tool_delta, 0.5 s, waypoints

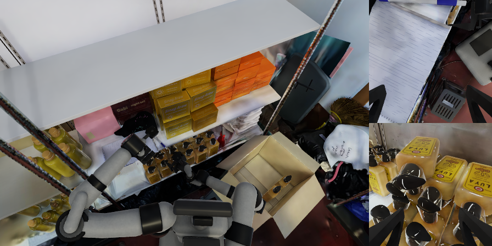R -95 1157 502, -77 22 59, 59 -7 80, 64. L -197 889 417, 1 96 28, 74 19 -65, 89. Camera 1441, 0 84 54, 100 0 0

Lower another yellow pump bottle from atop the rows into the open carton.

R516473532493508512501 L500500500500500500500
